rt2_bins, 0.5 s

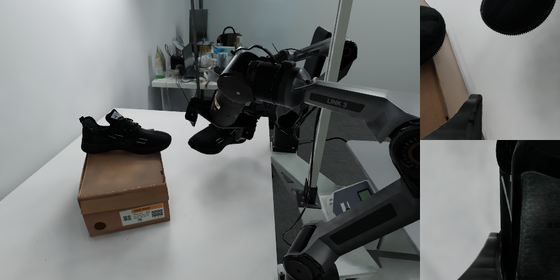R 183 -207 127, 38 36 -85, 83 -55 14, 81. L 199 91 267, 26 -62 -74, -95 -5 -30, 100. Camera 121 661 552, 14 -86 -48, -99 -16 0

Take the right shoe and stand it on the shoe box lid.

0 132 175 144 121 116 181 127 128 128 128 128 128 128 1
